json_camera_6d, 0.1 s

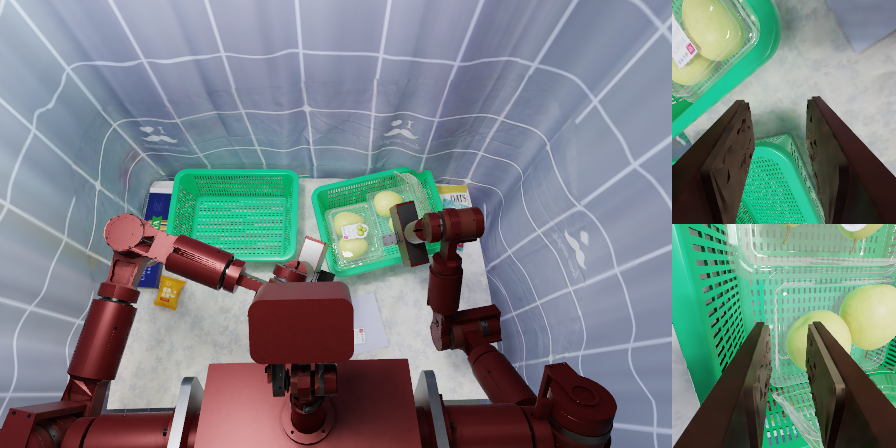R 156 35 1108, -8 10 99, -23 -97 8, 15. L -51 109 1026, 9 9 99, -33 94 -5, 22. Camera 1187, 2 -35 -94
{"right": {"position": [0.156, 0.035, 1.108], "rotation": [-0.969, 0.226, -0.100, -0.234, -0.969, 0.078], "gripper": 0.015}, "left": {"position": [-0.051, 0.109, 1.026], "rotation": [0.938, 0.325, -0.117, -0.333, 0.942, -0.050], "gripper": 0.022}}

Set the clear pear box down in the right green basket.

{"done": true}
